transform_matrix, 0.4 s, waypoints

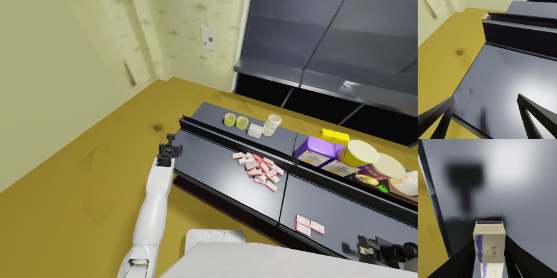R 100 -739 30, -1 0 -100, 90 -43 -1, 36. L 605 294 178, 79 7 -61, -1 -99 -14, 89. Base. Camera 158 60 896, 58 1 -82, 2 -100 0
right matrix: 0.426 0.905 -0.011 0.100 0.905 -0.426 -0.002 -0.739 -0.007 -0.009 -1.000 0.030; gripper: 0.036
left matrix: 0.616 -0.014 0.788 0.605 -0.117 -0.990 0.074 0.294 0.779 -0.138 -0.612 0.178; gripper: 0.089
base: 0.000 0.000 0.000

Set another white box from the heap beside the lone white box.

right matrix: 0.425 0.905 -0.004 0.102 0.905 -0.425 -0.007 -0.740 -0.008 -0.001 -1.000 0.021; gripper: 0.051
left matrix: 0.616 -0.014 0.788 0.605 -0.117 -0.990 0.073 0.294 0.779 -0.137 -0.612 0.178
